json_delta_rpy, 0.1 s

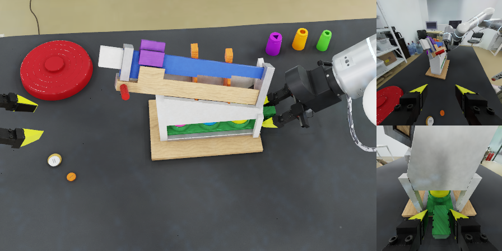R 688 -141 31, -2 76 -65, 100 2 0, 38. L 580 309 227, 22 -76 -61, -96 -28 0, 54. Camera 182 68 842, 52 -3 -85, -7 -100 0

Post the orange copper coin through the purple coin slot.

{"right": {"position": {"x": 0.4, "y": -1.1, "z": 1.2}}, "left": {"grip": 0.61}}
